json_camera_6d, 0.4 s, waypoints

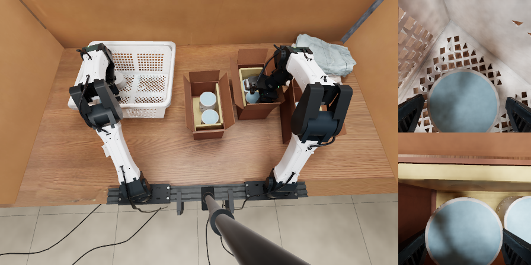R 242 -150 801, -36 36 86, -7 -93 36, 72. L -419 -155 848, -36 53 77, -53 -79 29, 90. Camera 790, 0 -34 -94
{"right": {"position": [0.242, -0.150, 0.801], "rotation": [-0.931, -0.069, -0.358, -0.068, -0.932, 0.357], "gripper": 0.072}, "left": {"position": [-0.419, -0.155, 0.848], "rotation": [-0.765, 0.304, -0.568, -0.532, -0.795, 0.292], "gripper": 0.090}}

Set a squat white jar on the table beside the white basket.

{"right": {"position": [0.238, -0.174, 0.766], "rotation": [-0.922, -0.059, -0.382, -0.058, -0.956, 0.287], "gripper": 0.086}, "left": {"position": [-0.415, -0.166, 0.818], "rotation": [-0.771, 0.309, -0.557, -0.520, -0.811, 0.269], "gripper": 0.031}}
